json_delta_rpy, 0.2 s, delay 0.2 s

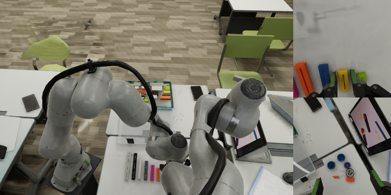R 345 -353 395, 47 3 -88, 1 -100 -2, 87. L 148 -195 17, 0 0 -100, 34 -94 0, 28. Camera -315 -249 1109, 62 27 -74, 39 -92 0

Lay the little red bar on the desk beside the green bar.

{"left": {"position": {"x": 4.8, "y": 5.7, "z": 27.8}, "rotation": {"roll": -0.1, "pitch": 0.1, "yaw": -0.2}, "grip": 0.23}}
